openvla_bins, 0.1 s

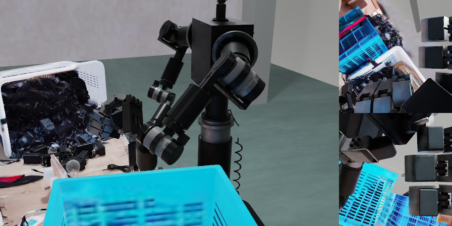R -243 26 1584, 44 14 -89, 86 -37 37, 5, tips -113 -71 126, -95 -94 121, -61 -97 113, -40 -116 107. L -227 27 1564, -84 24 48, -38 -90 -22, 34, tips -108 63 133, -117 122 130, -77 121 128, -54 140 121. Base. Camera 887, 0 -94 -34

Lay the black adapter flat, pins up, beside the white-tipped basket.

128 128 128 128 128 128 11 128 128 128 128 128 128 128 128 128 128 128 128 128 128 128 128 128 128 75 128 128 128 128 128 128 128 128 128 128 128 128 128 128 128
